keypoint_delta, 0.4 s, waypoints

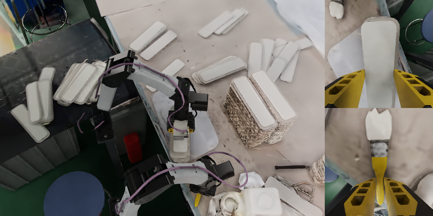R 149 1210 366, 2 99 10, 96 1 -29, 17. L 74 1163 599, 1 97 -25, -100 2 4, 58. Camera 1225, 0 85 52, 100 0 0

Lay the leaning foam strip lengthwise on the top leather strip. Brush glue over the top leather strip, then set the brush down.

R501499500505500498497499500 L498511498498497497489502499
